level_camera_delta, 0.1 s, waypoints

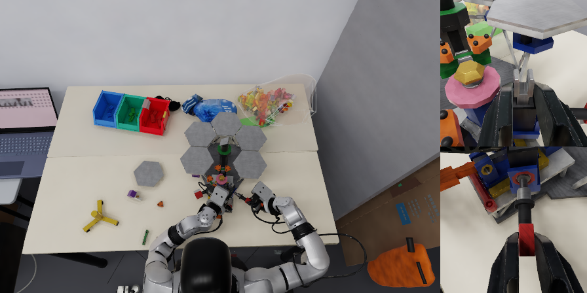R 125 1011 310, -65 68 32, 56 16 81, 12. L 49 975 352, 52 26 81, 84 1 -54, 16. Camera 1102, 1 88 47, 100 -1 0

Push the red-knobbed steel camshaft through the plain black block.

R495500503499500501488 L500500500500500499484
